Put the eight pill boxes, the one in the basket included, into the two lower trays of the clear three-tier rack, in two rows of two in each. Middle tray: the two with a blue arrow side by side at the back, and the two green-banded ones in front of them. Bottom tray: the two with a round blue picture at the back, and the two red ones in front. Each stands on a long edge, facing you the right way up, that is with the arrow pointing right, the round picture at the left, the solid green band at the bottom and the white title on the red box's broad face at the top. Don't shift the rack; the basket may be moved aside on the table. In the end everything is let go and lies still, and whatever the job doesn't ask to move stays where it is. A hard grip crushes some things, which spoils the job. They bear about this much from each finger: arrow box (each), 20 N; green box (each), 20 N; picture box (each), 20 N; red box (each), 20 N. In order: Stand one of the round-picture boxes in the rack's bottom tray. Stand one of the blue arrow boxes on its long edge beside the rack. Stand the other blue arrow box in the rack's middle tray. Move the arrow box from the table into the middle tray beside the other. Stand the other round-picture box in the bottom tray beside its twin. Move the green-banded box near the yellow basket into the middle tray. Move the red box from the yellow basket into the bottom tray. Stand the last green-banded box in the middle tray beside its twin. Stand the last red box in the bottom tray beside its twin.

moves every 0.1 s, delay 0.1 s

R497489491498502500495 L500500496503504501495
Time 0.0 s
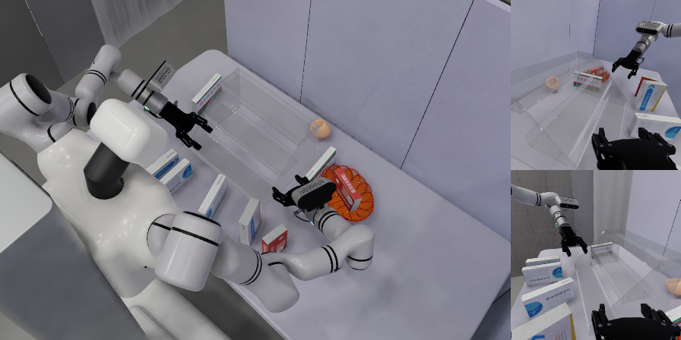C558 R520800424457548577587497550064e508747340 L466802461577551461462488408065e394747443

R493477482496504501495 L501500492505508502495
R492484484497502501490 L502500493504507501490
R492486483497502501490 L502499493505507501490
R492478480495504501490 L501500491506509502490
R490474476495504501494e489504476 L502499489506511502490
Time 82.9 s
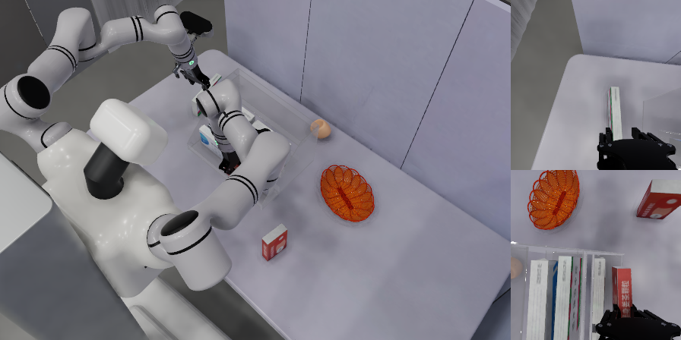C558 R488805438510599509436513425020e505716385 L459802510511596524584504445041e402713468

R501500502
hold
hold
R500509503500501499500
R500518505501503499500
R499520504
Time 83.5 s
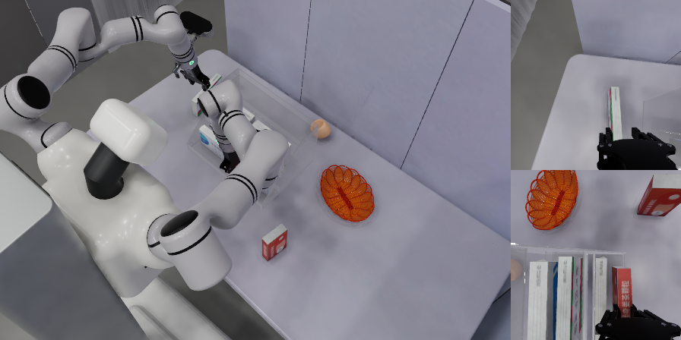C558 R488807439511599509434514426020e504716385 L459802510511596524584504445041e402713468

R499519502501501500500
R500512501
R499506500
R500502500500500501514
R500502500500500500506
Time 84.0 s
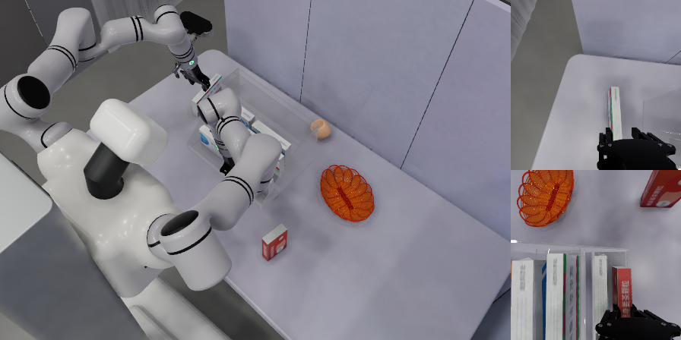C558 R488813440511599510433515428021e502719386 L459802510511596524584504445041e402713468

Re500496502
Re501496502
hold
hold
hold
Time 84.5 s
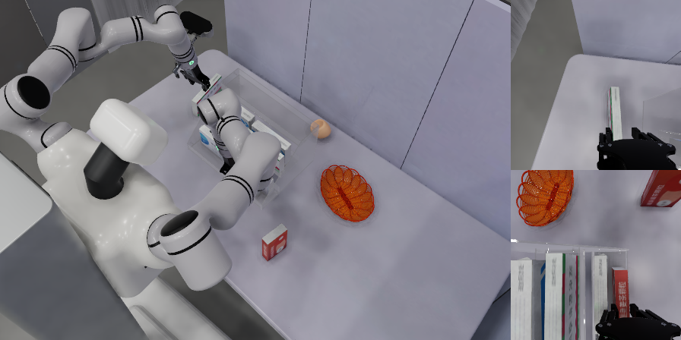C558 R488813440511599510433515428026e502718386 L459802510511596524584504445041e402713468

R500496499
R500492499
R501484501
R501478502
R501472502
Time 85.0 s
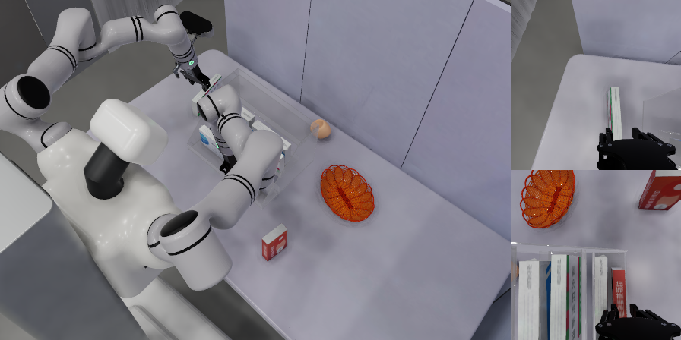C558 R488809440511599510433515428026e503716386 L459802510511596524584504445041e402713468

R502470502
R502481502
R501493501
hold
hold
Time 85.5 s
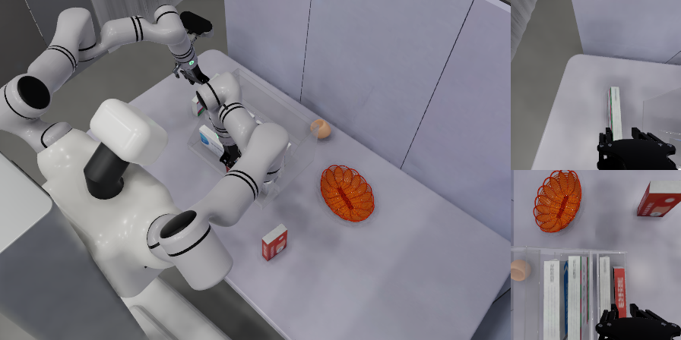C558 R489801440511599510433515428026e506711387 L459802510511596524584504445041e403713468

hold
hold
R503499494499495502519 L501510502
R507499488498489504519 L502520503
R513499481498486506513 L502526503500501500495
R514498478498484506500 L503526502499501500495
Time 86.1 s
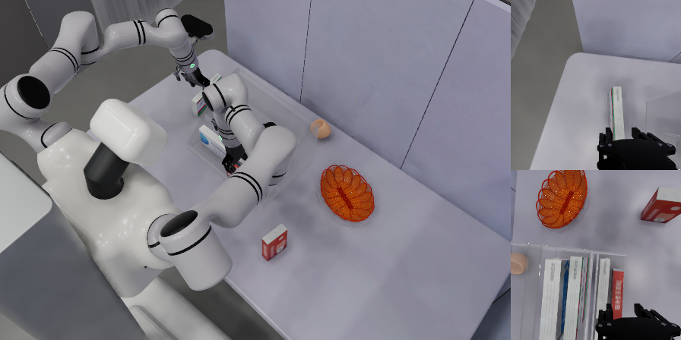C558 R490800437506599510441512420043e510711384 L459806512511596525584504445040e404715467

R515498477498484507500 L502521502499500500490
R515498477498484507500 L504516500500500499492
R515498477498484507500 L504507500500500499490
R514498477497483507500 L500503500500500500490
R514498477497483506500 L500500500500500500490
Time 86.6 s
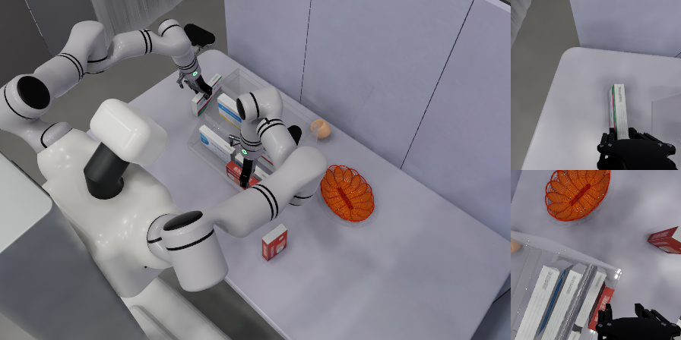C558 R496799426492600506471503404044e522711373 L460814512512596524583503445026e408719464

R514498476497484506500 L501500500500500500490
R514498476497484507500 L500500500500500500490
R514498476497484507500 L500500500500500500492
R513498477498484507500 L500500500500500500493
R513498477497484507500 L500500500500500500495
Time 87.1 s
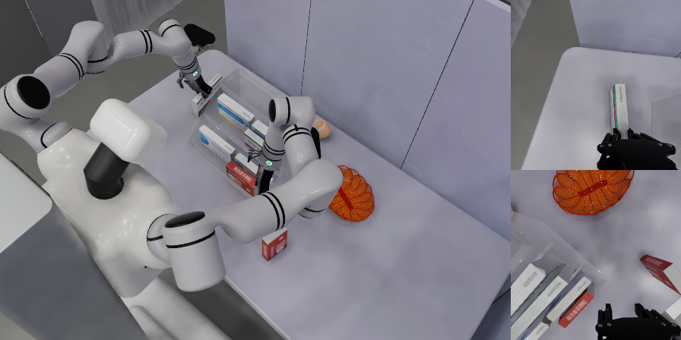C558 R503797414480598497504497400044e528710366 L460814512512596524583503445016e408719464

R514499476497484506500 L500500500500500500495
R512498476497483506500e502504495 L499500500500500500505
R512498476497483507500 L499495500
R512499476497483507500 L500489501
R510499479498485506500 L499483502
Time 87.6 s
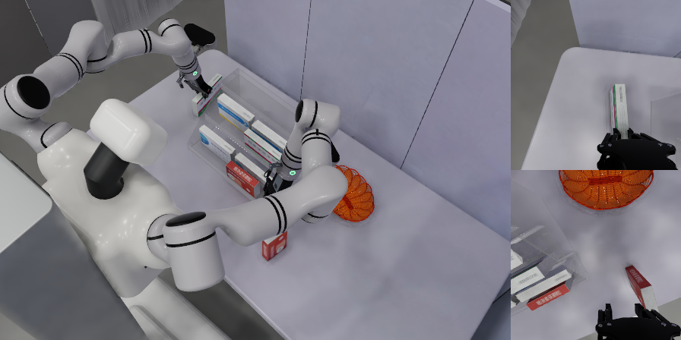C558 R510796402472595484537496407044e529711364 L460813512512596524583503445016e407718464

R509499483498488504500 L501480501
R507499487498491503500 L501481501
R505499491498494502500 L500487501
R503500492499494502500 L500493500
R503500492499494502500 L501497500
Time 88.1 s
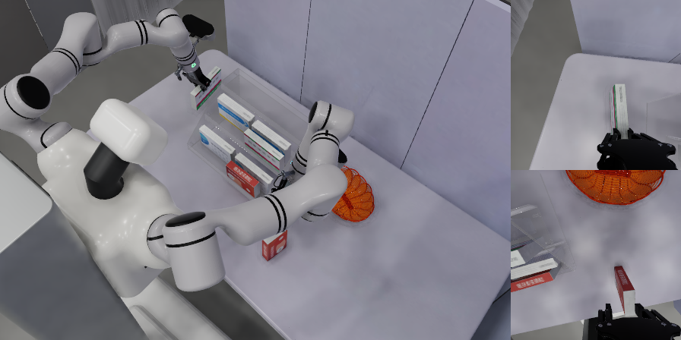C558 R513795395470592477554496416044e529710364 L460806512512596524583504445016e405715466

R503500493499495502500
R503500494499496502500
R502500495499496501500
R502500494499496501500
R502500494499495502500
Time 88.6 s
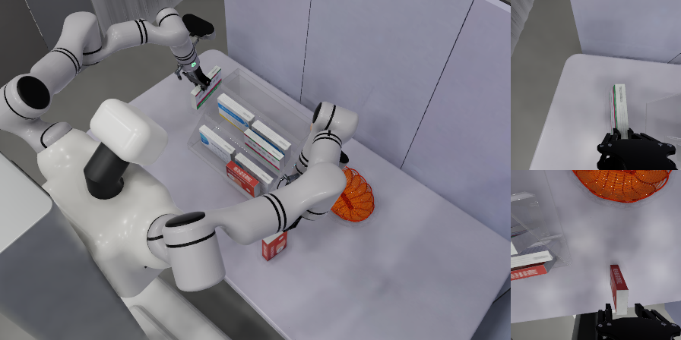C558 R515795392469591473561497421044e529710365 L460806512512596524583503445016e405715466

R502501496499497501500
hold
hold
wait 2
L493490491500505500500
L485479482500509500500
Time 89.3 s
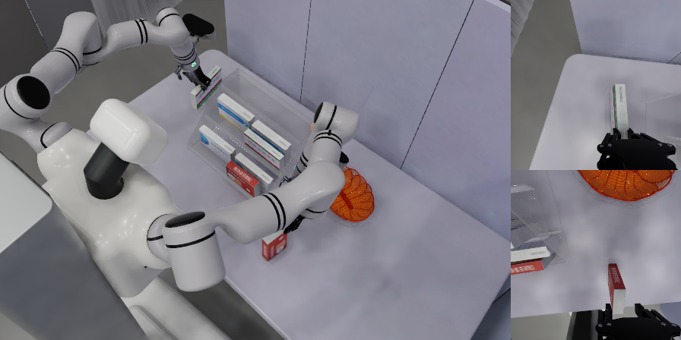C558 R515795391469591471564497423044e528710366 L460805511513596524582503443016e403714467

L474470476501513500500
L469466473501516500500
L469465470501517501500
L470466471501518501500
L475469471501518500500
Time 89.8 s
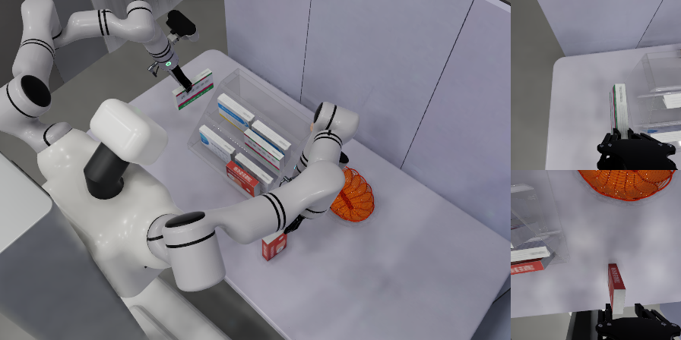C558 R515795391469591471564497423044e528710366 L450789497520596520563503422016e383706470

L477472472501517500500
L482477472501518501500
L486481474501518501500
L492486475501518501500
L495489476500518501500
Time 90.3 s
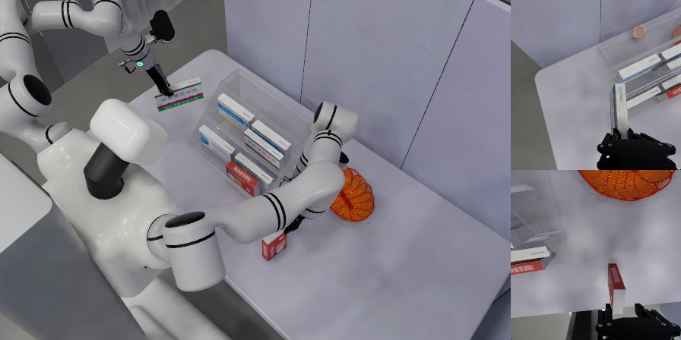C558 R515795391469591471564497423044e528710366 L443776482525596514533505406016e369696468

L500493478500518501500
L503496479501518501500e501504500
L508500481501519501500e507508503
L512503481500519501500
L516506485500518501500
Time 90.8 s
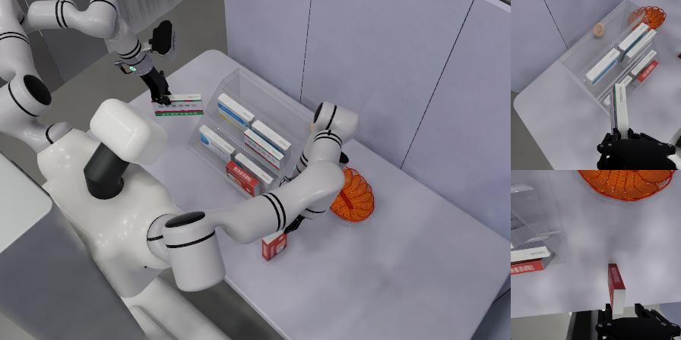C558 R515795391469591471564497423044e528710366 L444773472527596507499507400016e369696468

L519507487500519501500
L521509490500519500500
L523509492501519500500
L527510498501518500500
L531510503501519499500
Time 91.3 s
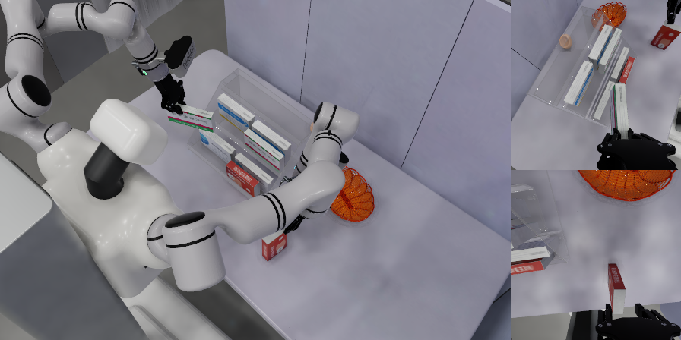C558 R515795391469591471564497423044e528710366 L454777468527596499465509407016e379700470

L532511508501517499500
L533512510501516499500
L524508507500511499500
L521508506500508498500
L523511510501510499500
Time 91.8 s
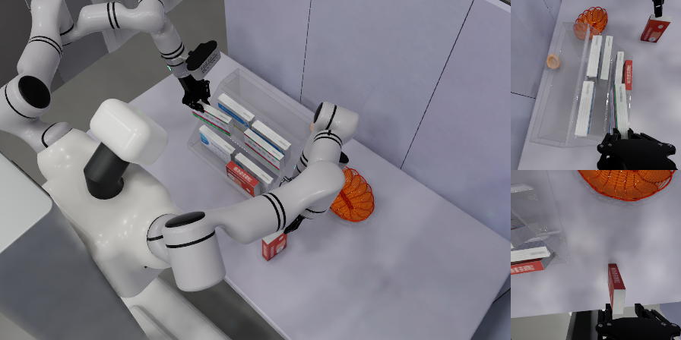C558 R515795391469591471564497423044e528710366 L468782473527596494441511420016e392704471

L521515510501509499500
L518516506500507499500
L510519503500504500500
L507520501
L503518500
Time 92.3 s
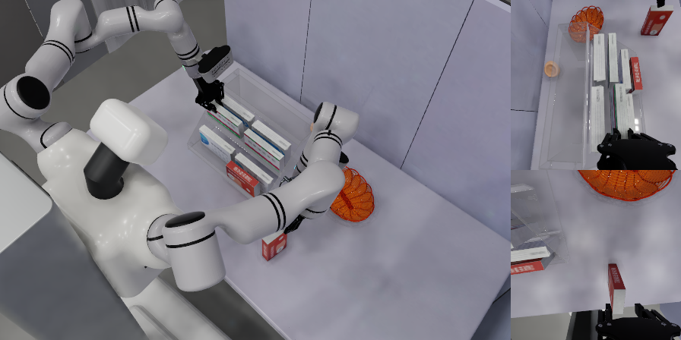C558 R516795391469591471564497423044e528710366 L475789477528596492432513427016e401708469

L501516500
L500511500e501511497
L499507500
L499504499499500500514
L499502499500500500506
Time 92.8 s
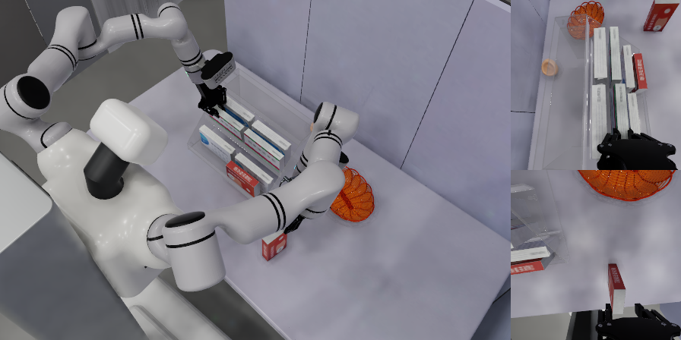C558 R516795391469591471564497423044e528710366 L476794478528596492432514428018e403712468

L500497499
L500493500
L499485501
L501479500
L501473501
